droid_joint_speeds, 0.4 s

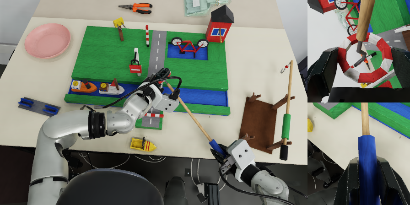R joints 29 -54 -30 -33 40 31 44, 212 -209 83, 62 57 -53, 68 -74 0, 18. L joints -83 35 -79 -6 25 48 -30, 408 -31 136, 83 -35 -44, -29 41 -87, 62. Camera 79 -37 660, 42 4 -91, 9 -100 0

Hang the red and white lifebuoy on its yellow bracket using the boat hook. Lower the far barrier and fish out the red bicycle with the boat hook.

[0.01, -0.02, -0.07, -0.04, 0.05, 0.06, 0.00, 1.00, 0.00, 0.00, 0.00, 0.00, 0.00, -0.01, 0.01, 0.77]
